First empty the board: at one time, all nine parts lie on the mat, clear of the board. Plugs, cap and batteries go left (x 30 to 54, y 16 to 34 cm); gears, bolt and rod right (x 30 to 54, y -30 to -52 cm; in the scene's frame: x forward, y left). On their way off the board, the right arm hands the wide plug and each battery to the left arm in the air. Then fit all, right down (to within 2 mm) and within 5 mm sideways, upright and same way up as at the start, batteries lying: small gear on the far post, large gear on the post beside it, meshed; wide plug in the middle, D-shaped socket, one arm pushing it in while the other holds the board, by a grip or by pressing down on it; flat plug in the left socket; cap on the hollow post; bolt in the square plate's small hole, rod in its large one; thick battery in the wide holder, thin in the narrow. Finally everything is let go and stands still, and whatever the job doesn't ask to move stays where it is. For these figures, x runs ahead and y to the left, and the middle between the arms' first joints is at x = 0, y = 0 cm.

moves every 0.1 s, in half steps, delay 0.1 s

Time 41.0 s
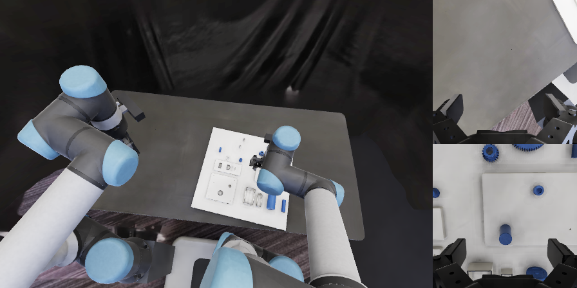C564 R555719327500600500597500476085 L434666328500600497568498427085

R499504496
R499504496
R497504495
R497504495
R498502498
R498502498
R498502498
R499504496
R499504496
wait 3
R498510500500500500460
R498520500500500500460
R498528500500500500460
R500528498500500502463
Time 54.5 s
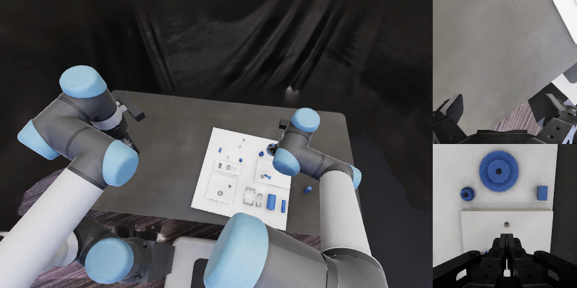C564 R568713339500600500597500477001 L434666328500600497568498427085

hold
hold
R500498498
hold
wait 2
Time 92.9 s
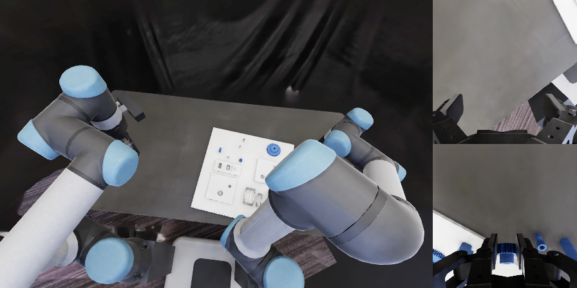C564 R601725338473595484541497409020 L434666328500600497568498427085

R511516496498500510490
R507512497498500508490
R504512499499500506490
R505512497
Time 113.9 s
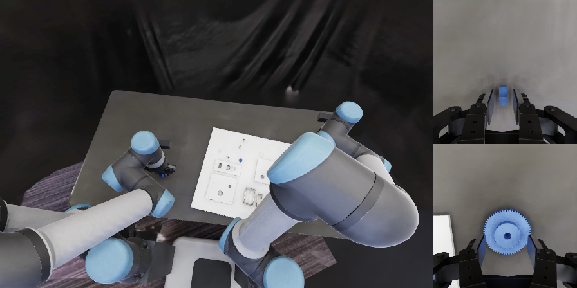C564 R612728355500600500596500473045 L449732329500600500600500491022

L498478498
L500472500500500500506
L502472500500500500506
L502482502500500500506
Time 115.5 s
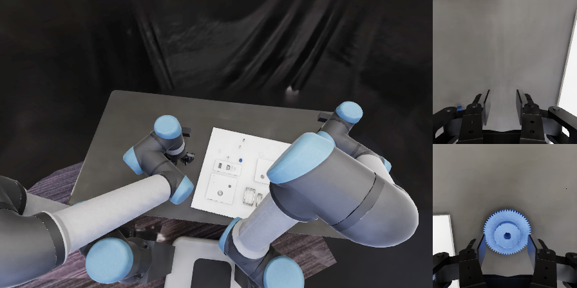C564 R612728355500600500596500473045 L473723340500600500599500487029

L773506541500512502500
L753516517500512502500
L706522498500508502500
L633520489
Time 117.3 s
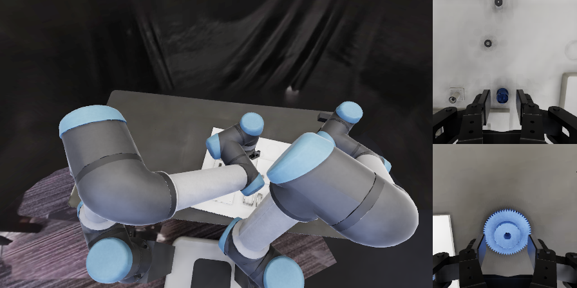C564 R612728355500600500596500473045 L533731346500600500598500478029

L498514498
L498510498498502500471
L498506498498502500471
L496502499500500500472
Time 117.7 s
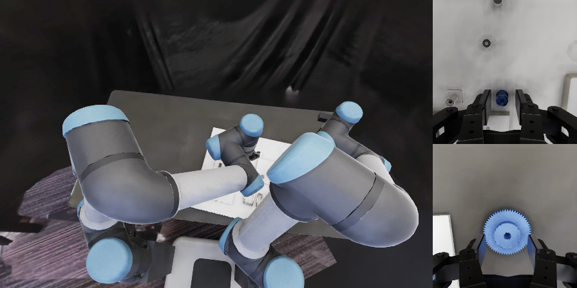C564 R612728355500600500596500473045 L533733346500600500598500478020

L496500499500498500488
L496478499500500500488
L498458500500500500488
L498462500
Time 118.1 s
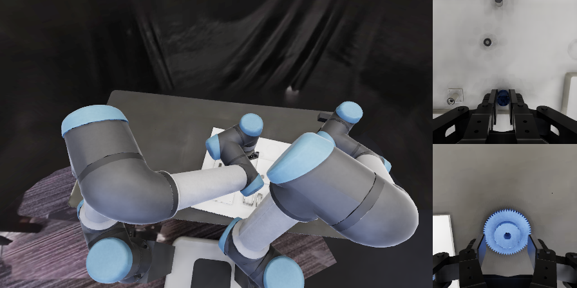C564 R612728355500600500596500473045 L532731345500600500598500478012

L500482500
hold
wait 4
L476496506
L411490519
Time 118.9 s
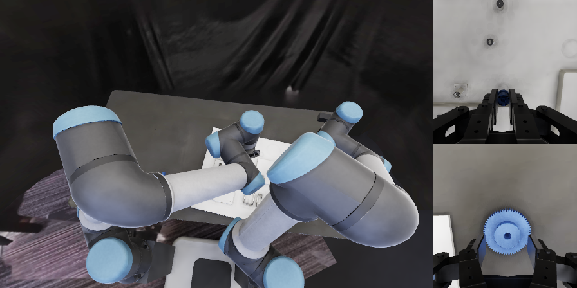C564 R612728355500600500596500473045 L532728346500600500598500478012

L319482530500502500490
L236478526500504500490
L186484499
L288492489
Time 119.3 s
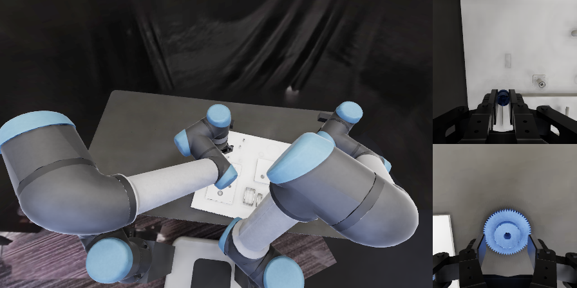C564 R612728355500600500596500473045 L499725349500600500597500477012

L289502463500502498490
L284510437500504500490
L306512441
L346514433
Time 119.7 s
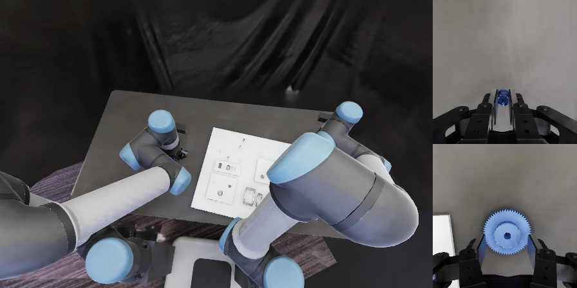C564 R612728355500600500596500473045 L457725341500600500597500475012

L373520432500502500490
L372520428
L443510466
L485502491
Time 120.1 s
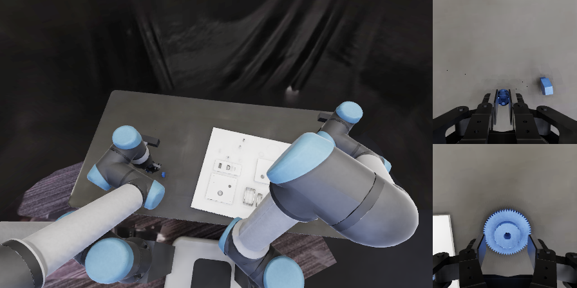C564 R612728355500600500596500473045 L435728330500600500596500474012

hold
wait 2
L498510500
L498520500
L498526500
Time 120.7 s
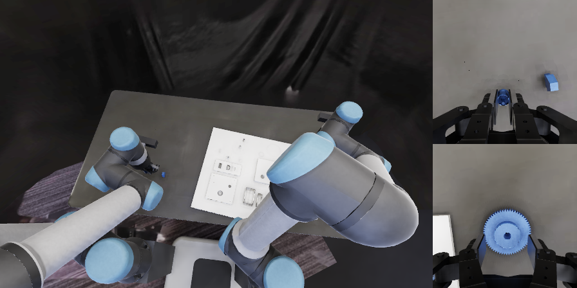C564 R612728355500600500596500473045 L434729330500600500596500474012

L500524500
L500516500
L500512498
L498510498
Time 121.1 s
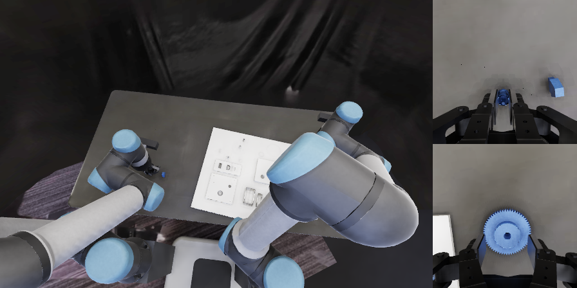C564 R612728355500600500596500473045 L434732330500600500596500474012

L498510498
L500508500
L500506500
L500508500
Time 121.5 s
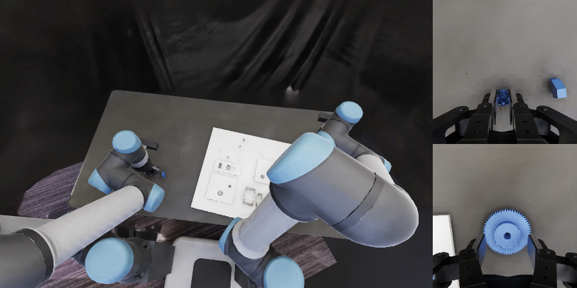C564 R612728355500600500596500473045 L434734330500600500596500474012

L500506500500500500514
L500504498500500500514
L500500498500500500514
L500500498500500500505
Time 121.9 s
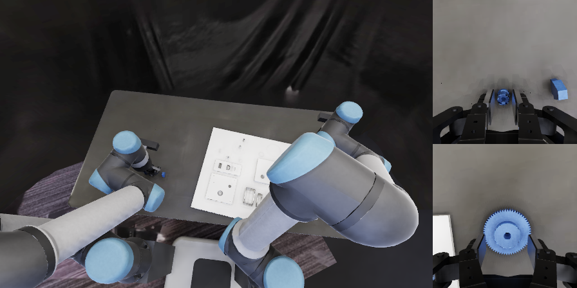C564 R612728355500600500596500473045 L434734330500600500597500474023

L500488500
L500474500
L500464500
L502466502
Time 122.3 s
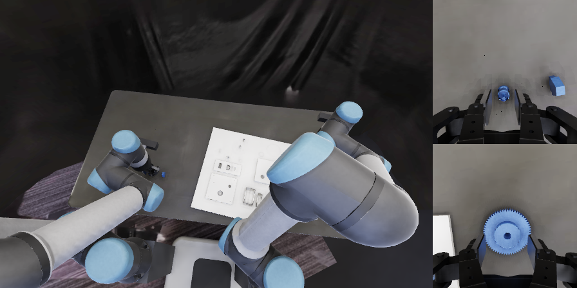C564 R612728355500600500596500473045 L434732330500600500597500474026

L502480502
L502490502
hold
hold
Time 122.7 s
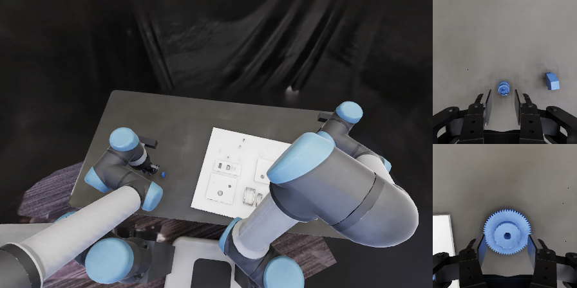C564 R612728355500600500596500473045 L434728329500600500597500474026

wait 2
R492500500498498502500
R471502500489498506500
R445504499476498509500
R421502497465498511500
R408496490459496512500
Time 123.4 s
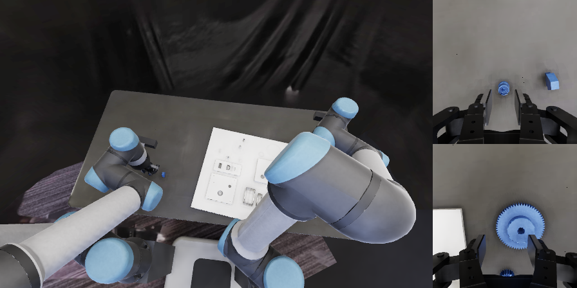C564 R606728355496599491597501474045 L434728330500600500597500474026

R405488485457494512500
R412484483460494508500
R427482486467494504500
R453488491477496502500
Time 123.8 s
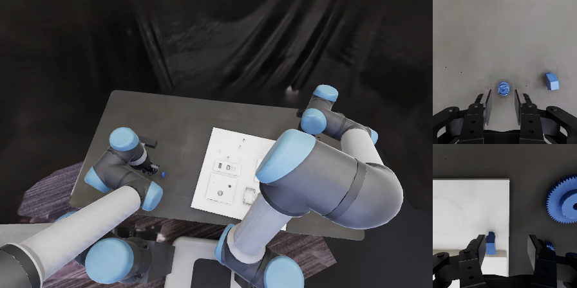C564 R590725352490593466597501477045 L434728330500600500597500474026

R478494496490498500500
R494502499
R500502502
hold
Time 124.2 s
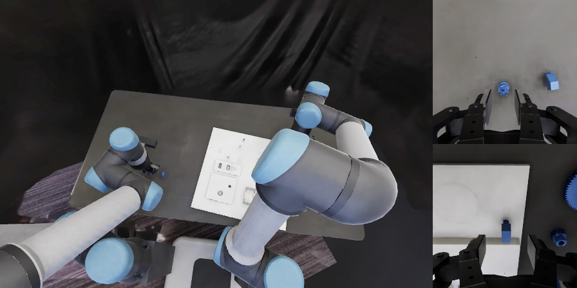C564 R586724351491591459597500478045 L434728330500600500597500474026

hold
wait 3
R500510500498500500482
R500520500498500500482
R500526500500500500484
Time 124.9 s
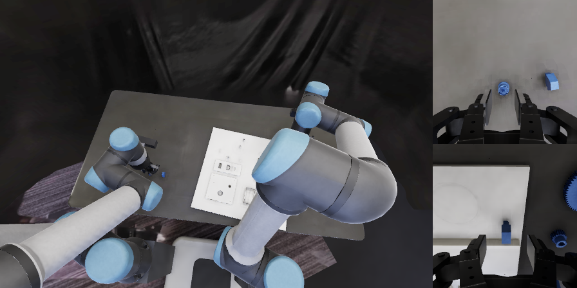C564 R586725351491591459597500478037 L434728330500600500597500474026

R498524500
R498518500
R498518498
R498518498
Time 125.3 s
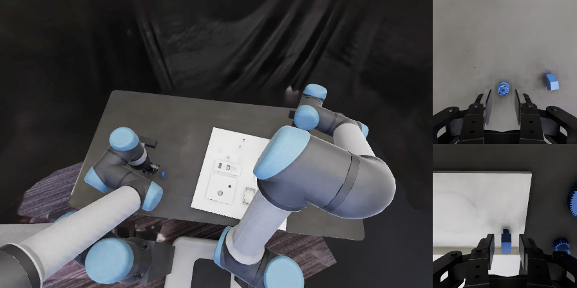C564 R586728352491591459597500478028 L434728330500600500597500474026

R498520498
R498516498
R498512498
R498506498498500502472
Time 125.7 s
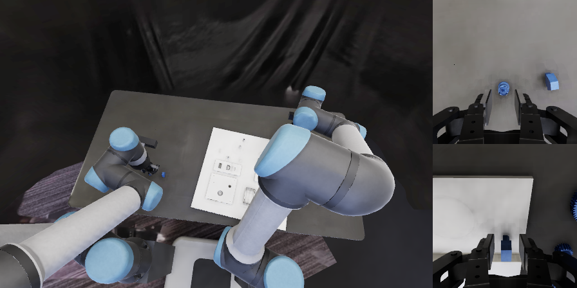C564 R586731352491591459597500478028 L434728330500600500597500474026

R498504498498500502472
R498502498500500502474
R498500498500500500488
R498478498500500500489
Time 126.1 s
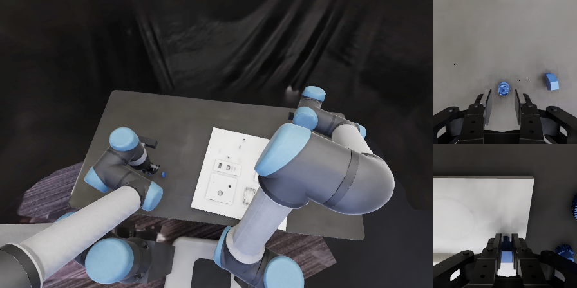C564 R586731351491591459597500478011 L434728330500600500597500474026

R498458498500500500489
R500462500
R500482500
hold
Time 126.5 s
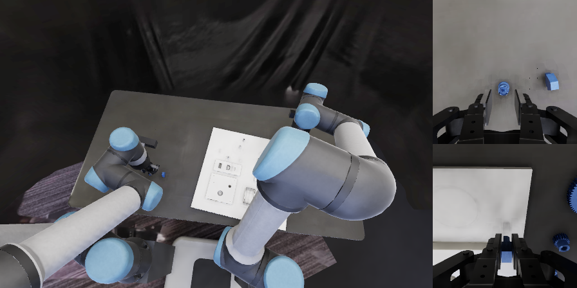C564 R585727351491590458597500478011 L434728330500600500597500474026

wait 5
R498498502
R485496505502508498490
R468492508505516497490
R449486512507526495490
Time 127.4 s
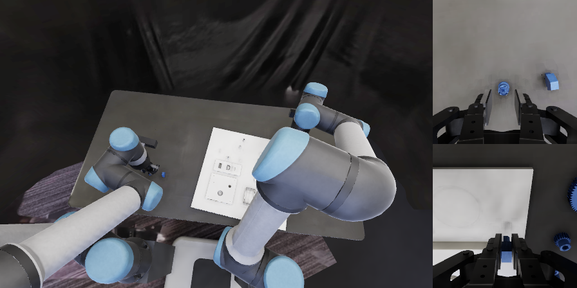C564 R584726352490591460597500475011 L434728330500600500597500474026

R432482515507534495490
R419478519507542495490
R407476518507546495490
R398472519507550497490
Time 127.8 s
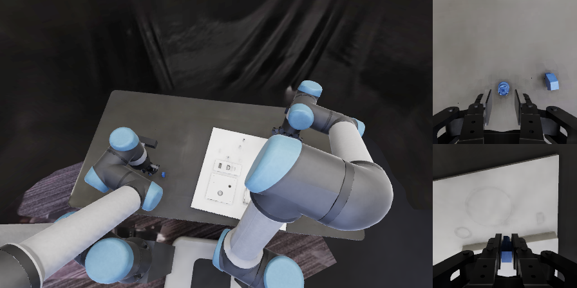C564 R572723355484593467589499455011 L434728330500600500597500474026

R391468515506552499490
R387466513504554501490
R386464508502554502490
R387464504499554504490
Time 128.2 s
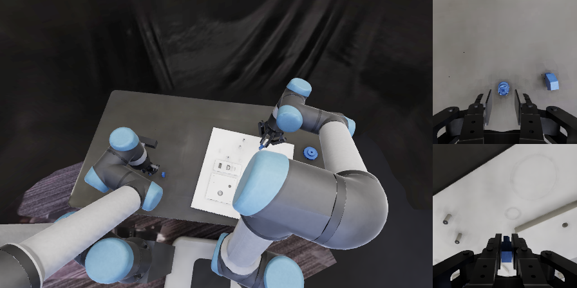C564 R553717357476594476570500428011 L434728330500600500597500474026

R392462501499552506490
R398464498496548507490
R409466496496542507490
R420470494495536507490
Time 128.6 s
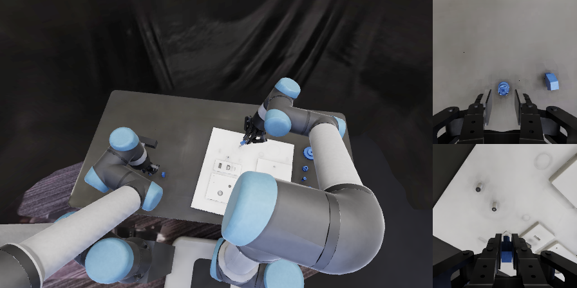C564 R534710358466593485544501410011 L434728330500600500597500474026

R434476493495530507490
R451482492495522507490
R469490494497514504490
R484496497500506502490
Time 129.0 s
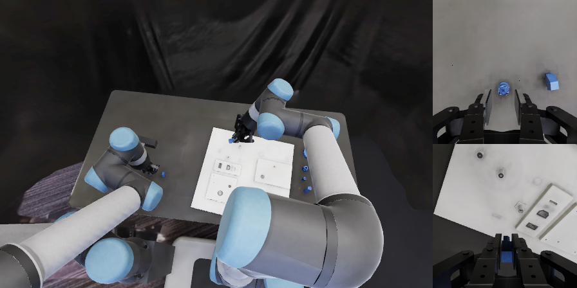C564 R523706357460591489527500404011 L434728330500600500597500474026

R494500499
hold
hold
hold
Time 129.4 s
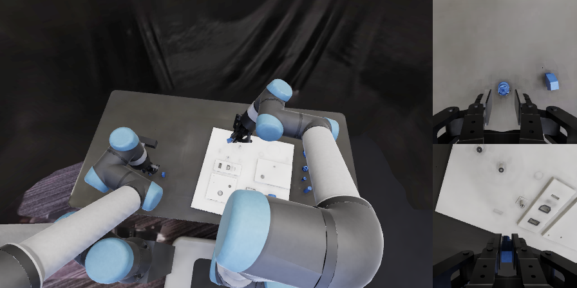C564 R522705357459591490525500403011 L434728330500600500597500474026

L513498509501504496500
L545490529507516487500
L593478555515532476500
L640464576525550466500
L677450586532562459500
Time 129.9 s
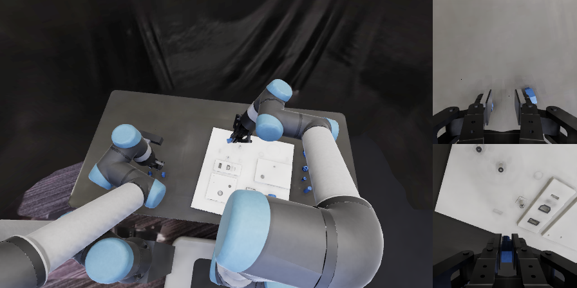C564 R522705357459591490525500403011 L445726336510599505592493462026

L700438584538572454500
L710426572544576454500
L705420555548576454500
L689420535547570458500
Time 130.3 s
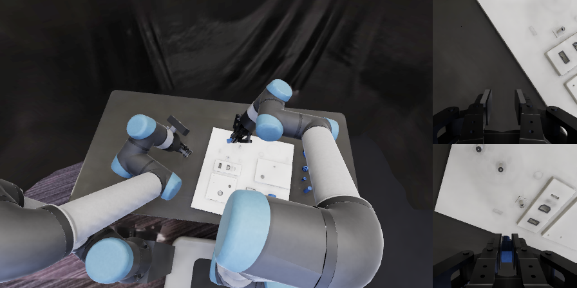C564 R522705357459591490525500403011 L480714350542589517563485424026

L660430517543562466500
L621444505536548472500
L576466499524530482500
L533486500510514492500
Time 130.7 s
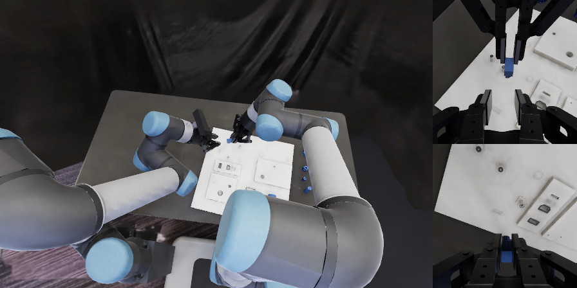C564 R522705357459591490525500403011 L507701353566573519529498404026

L508498500
hold
hold
hold
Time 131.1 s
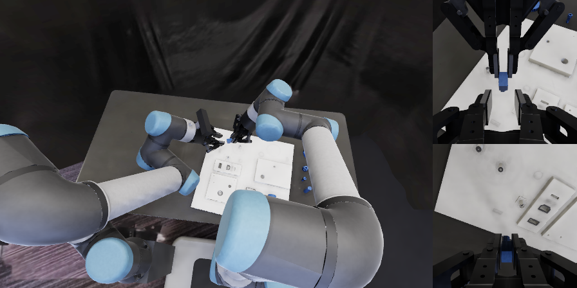C564 R522705357459591490525500403011 L510700353568571518525500403026

L504506503
L507510504
L509512504
L508510502
L508510502
L508508502
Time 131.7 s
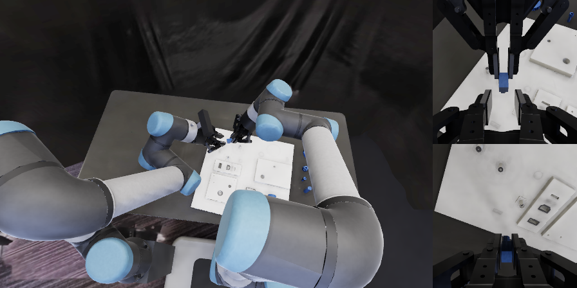C564 R522705357459591490525500403011 L511702354568571518525500403026

L508510502
L507508504
L507508504
L506506503
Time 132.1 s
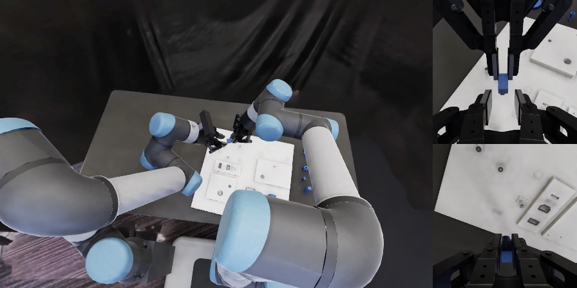C564 R522705357459591490525500403011 L512703354568571518525500403026

L504504501
L504504501
L506504501
L506504501
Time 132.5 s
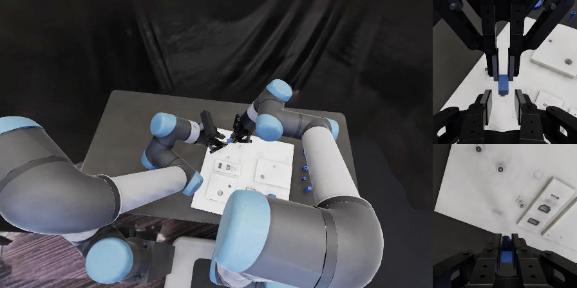C564 R522705357459591490525500403011 L513704354568571518525500403026

L506504501
L504504501
L504506503
L504506503
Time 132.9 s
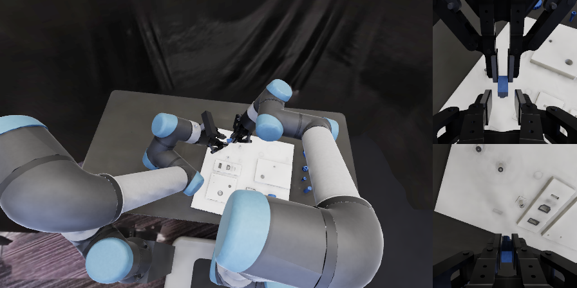C564 R522705357459591490525500403011 L514705354568571518525500403026

L504506503
L504504501
L504504501
L506504501
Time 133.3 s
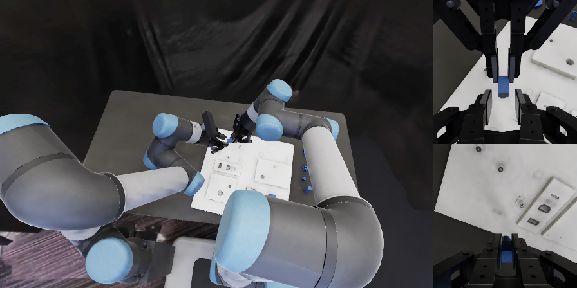C564 R522705357459591490525500403011 L514705354568571518525500403026

L504504503500500500474
L502502502500500500474
L500500500500500500476
L500500500500500500490
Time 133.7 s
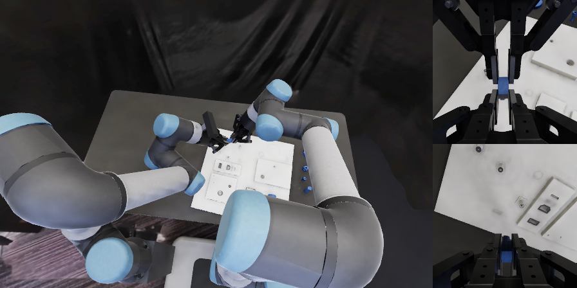C564 R522705357459591490525500403011 L515706355568571518525500403011

L500500500500500500489
L500500500500500500489
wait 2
R500500500500500500517
R500500500500500500517
R500498500500500500517
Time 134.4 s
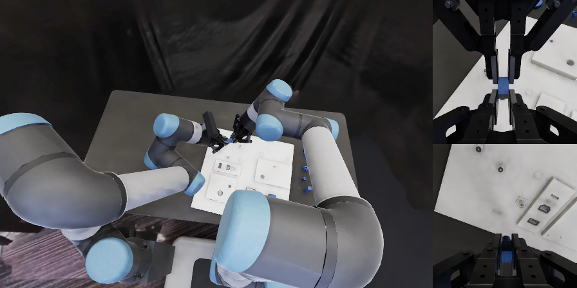C564 R522705357459591490525500403015 L515706355568571518525500403011

R498498500500500500508
R510476502
R519456506
R529442510
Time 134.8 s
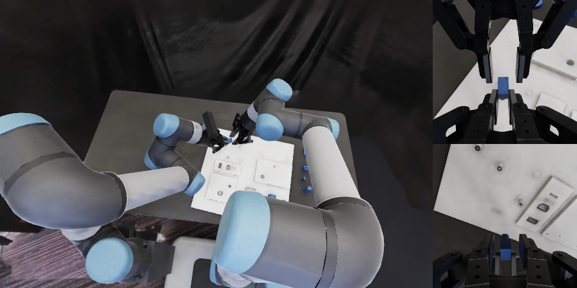C564 R523703357459590489525500403028 L515706355568571518525500403011

R527444509
R519464508
R509482506
R503498505
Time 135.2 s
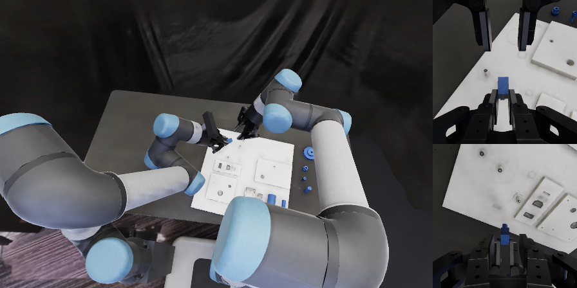C564 R526695357459590489525500403028 L515706355568571518525500403011

R503498505
R504498503
hold
hold
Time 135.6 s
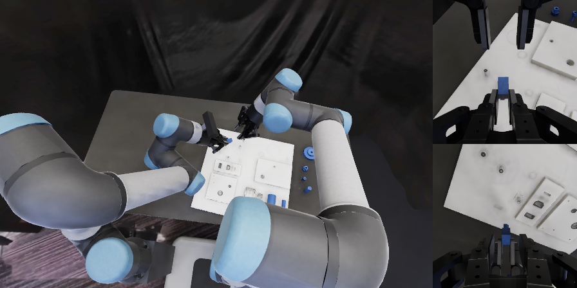C564 R526695358459591490525500403028 L515706355568571518525500403011

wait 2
L481508513500494500490
L430530543500476500490
L356558578500454502490
L279584597500432502490
L223594590498418502490
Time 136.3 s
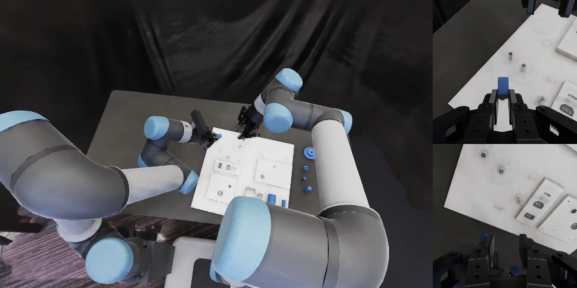C564 R527695358459591490525500403028 L499712364564571530542500409011

L306564552498444502490
L297558527498442500490
L281554506500438500490
L218564491500420500490
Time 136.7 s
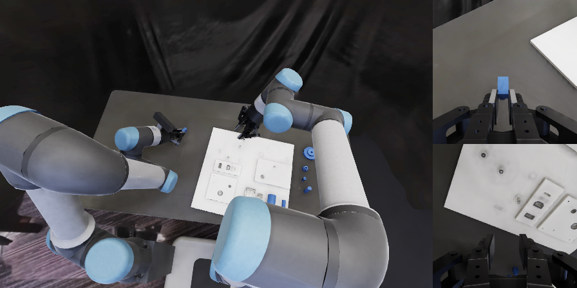C564 R527695358459591490525500403028 L460724374547571552574500433011

L275546472500436500490
L355528471500458500490
L434514483500480500490
L483506493
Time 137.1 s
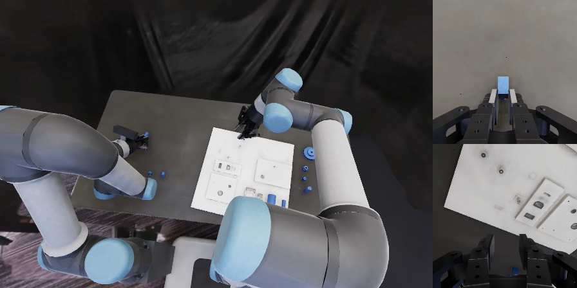C564 R527695358459591490525500403028 L423731371526571566593500464011

L497504495
L499504496
L499502496
L499502496
L498502498
hold
hold
L498502498
L498502498
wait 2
L498504498
L500506498
L500506498
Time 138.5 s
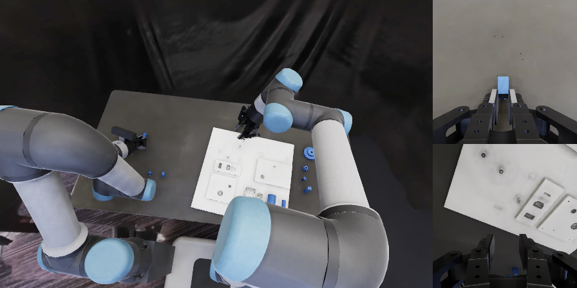C564 R527695358459591490525500403028 L422732370524571566594500465011

L500506500
L500506500
L500506500
L500502500500500500514
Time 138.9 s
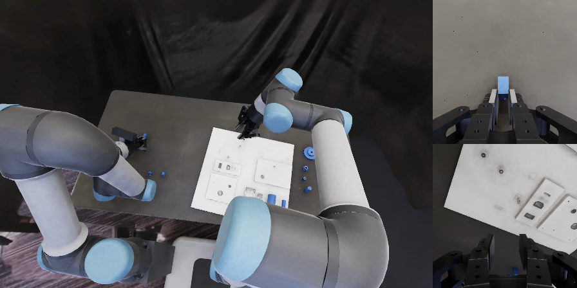C564 R527695358459591490525500403028 L422733370524571566594500465011

L500502500500500500514
L500502500500500500514
L500500500500500500505
L500484500
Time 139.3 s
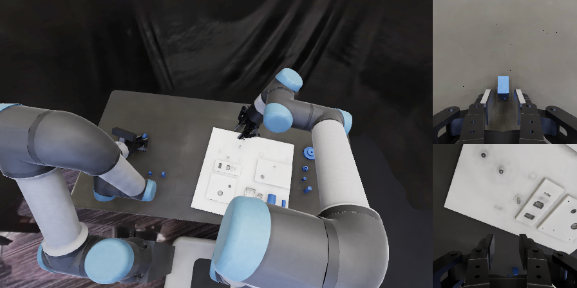C564 R527695358459591490525500403028 L422733370524571566594500465025

L500468500
L500456500500500500522
L500458500500500500522
L500474500500500498521
